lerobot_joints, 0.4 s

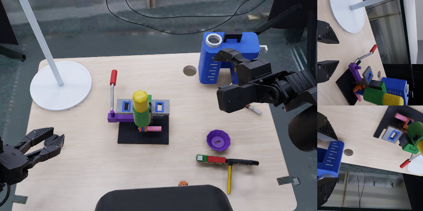R joints -28 -63 28 -129 20 28 58, 543 -195 229, 66 32 -68, 66 20 73, 73. L joints 35 52 24 -129 45 27 -20, 429 262 125, 72 -52 -46, -59 -81 0, 35. Camera 19 0 906, 54 -3 -84, -5 -100 0
{"right_j1.pos": -28.0, "right_j2.pos": -63.2, "right_j3.pos": 28.1, "right_j4.pos": -129.2, "right_j5.pos": 19.9, "right_j6.pos": 28.5, "right_j7.pos": 57.6, "right_grip.pos": 68, "left_j1.pos": 35.1, "left_j2.pos": 52.2, "left_j3.pos": 23.6, "left_j4.pos": -129.0, "left_j5.pos": 45.0, "left_j6.pos": 26.6, "left_j7.pos": -20.3, "left_grip.pos": 32}

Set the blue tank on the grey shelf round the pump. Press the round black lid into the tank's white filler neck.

{"right_j1.pos": -34.8, "right_j2.pos": -63.5, "right_j3.pos": 40.1, "right_j4.pos": -127.7, "right_j5.pos": 41.9, "right_j6.pos": 23.8, "right_j7.pos": 59.9, "right_grip.pos": 69, "left_j1.pos": 34.1, "left_j2.pos": 52.2, "left_j3.pos": 23.0, "left_j4.pos": -113.6, "left_j5.pos": 38.9, "left_j6.pos": 18.5, "left_j7.pos": -32.8, "left_grip.pos": 31}
